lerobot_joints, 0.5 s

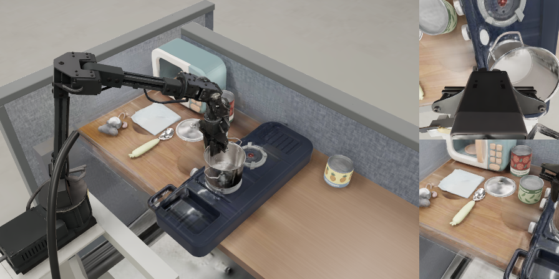R joints -27 14 9 2 65 -17, 310 -139 115, 1 -1 -100, -15 -99 1, 5. Camera -196 -623 787, 53 52 -68, 70 -71 0
{"j1.pos": -26.7, "j2.pos": 14.4, "j3.pos": 8.9, "j4.pos": 2.2, "j5.pos": 64.7, "j6.pos": -16.7, "grip.pos": 10}

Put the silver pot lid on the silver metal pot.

{"j1.pos": -26.4, "j2.pos": 15.0, "j3.pos": 9.7, "j4.pos": 2.2, "j5.pos": 63.5, "j6.pos": -16.9, "grip.pos": 43}
